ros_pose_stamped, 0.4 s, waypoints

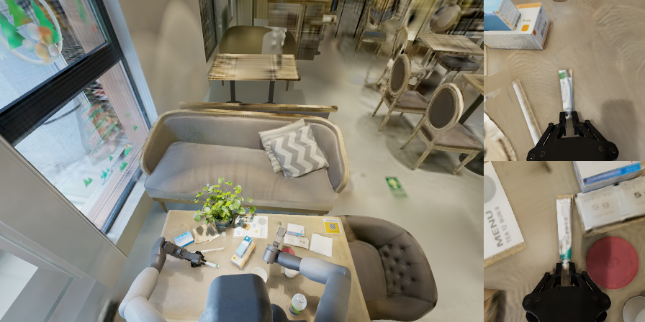R 471 -206 15, 43 -24 -87, -49 -87 -1, 12. L 410 216 19, -8 -69 -72, -92 33 -21, 11. Camera -54 9 1356, 69 -2 -73, -4 -100 0
right_pose: {position: {x: 0.4712, y: -0.2062, z: 0.0152}, orientation: {x: 0.935, y: -0.246, z: 0.248, w: 0.062}}
right_gripper: {position: 0.0123}
left_pose: {position: {x: 0.4100, y: 0.2155, z: 0.0185}, orientation: {x: 0.504, y: -0.779, z: 0.288, w: 0.236}}
left_gripper: {position: 0.0107}

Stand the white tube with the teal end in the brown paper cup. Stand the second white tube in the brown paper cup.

right_pose: {position: {x: 0.4714, y: -0.2068, z: 0.0152}, orientation: {x: 0.935, y: -0.246, z: 0.248, w: 0.062}}
right_gripper: {position: 0.0047}
left_pose: {position: {x: 0.4102, y: 0.2159, z: 0.0186}, orientation: {x: 0.504, y: -0.780, z: 0.288, w: 0.236}}
left_gripper: {position: 0.0032}
